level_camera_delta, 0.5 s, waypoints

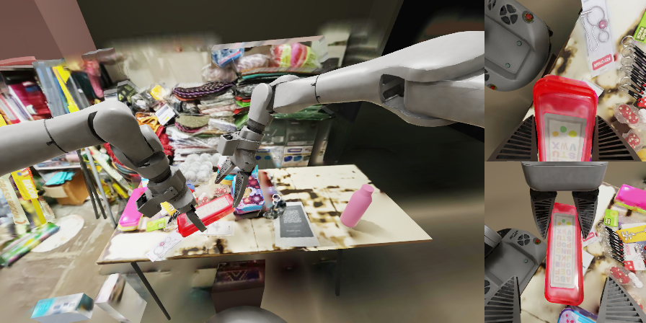R -54 460 434, -38 89 -25, -54 0 84, 119. L -151 529 374, 22 96 15, -55 0 83, 82. Base. Camera 684, 0 60 80, 100 -1 0

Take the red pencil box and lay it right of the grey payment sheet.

R500499500500500500501 L503498499500502501490 B500500500
